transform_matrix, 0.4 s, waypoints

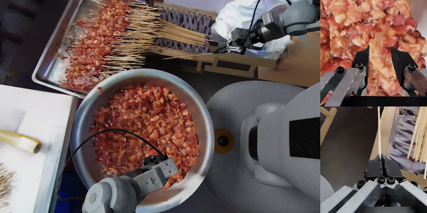R 164 -353 292, 73 15 -67, 20 -98 0, 2. L 314 92 370, -40 -25 -88, -52 86 0, 28. Camera 350 40 1076, 2 -18 -98, -99 -10 0
right matrix: 0.658 0.202 0.725 0.164 0.136 -0.979 0.150 -0.353 0.740 0.000 -0.672 0.292; gripper: 0.002
left matrix: -0.757 -0.517 -0.401 0.314 -0.454 0.856 -0.247 0.092 0.470 -0.005 -0.882 0.370; gripper: 0.028

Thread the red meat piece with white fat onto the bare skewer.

right matrix: 0.659 0.203 0.725 0.164 0.137 -0.979 0.150 -0.353 0.740 0.001 -0.673 0.292; gripper: 0.000
left matrix: -0.764 -0.503 -0.404 0.309 -0.442 0.864 -0.240 0.087 0.470 -0.004 -0.883 0.359; gripper: 0.027
